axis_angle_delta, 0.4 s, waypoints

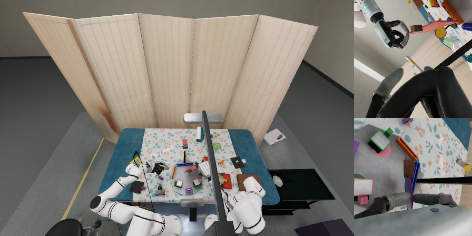R 363 -71 186, 41 53 -74, 74 28 61, 2, tips 3 98 105, -10 108 137, -15 84 77, -31 79 71, -50 84 67. L 358 143 209, 19 -98 -5, 65 16 -75, 31, tips 26 95 122, 49 121 140, 39 79 81, 55 75 68, 71 79 61. Camera -112 74 1216, 70 -1 -72, -2 -100 -1

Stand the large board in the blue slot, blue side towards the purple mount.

right position: 3.5 0.4 -1.0; rotation: 0.71 0.69 -0.12 22.7; gripper: 0.0; index: 0.0 0.0 0.0
left position: -1.8 9.0 1.0; rotation: 0.59 -0.79 0.19 5.8; gripper: 3.8; thumb: 0.0 0.0 0.0; index: 0.0 -0.1 0.0
